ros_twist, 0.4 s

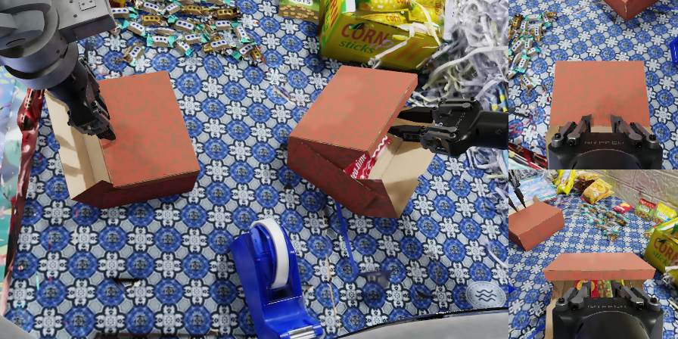R 470 -250 126, 48 57 -67, 76 -65 0, 31. L 478 155 86, 8 -42 -90, -98 -21 0, 30. Camera 7 217 855, 45 -28 -85, -13 -96 25

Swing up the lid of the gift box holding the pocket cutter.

right_twist: {linear: {x: 0.107, y: 0.130, z: 0.120}, angular: {x: 0.00, y: 0.00, z: 0.00}}
right_gripper: {position: 0.030}
left_twist: {linear: {x: -0.047, y: 0.216, z: -0.044}, angular: {x: -0.01, y: 0.00, z: -0.02}}
left_gripper: {position: 0.030}
